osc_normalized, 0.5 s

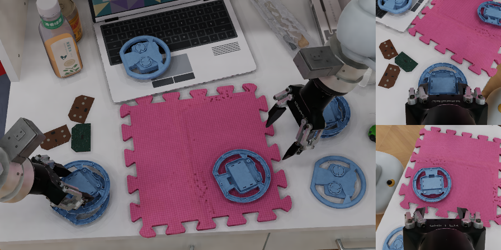R 552 -165 66, -9 38 -92, 97 23 0, 69. L 521 195 43, 24 -41 -88, -82 -56 4, 64. Camera 86 59 1007, 48 -6 -87, -13 -99 0

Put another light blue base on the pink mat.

[0.147, -0.225, 0.009, -0.101, -0.028, -0.069, -0.35, 0.123, -0.323, 0.054, -0.016, -0.023, -0.106, -0.03]
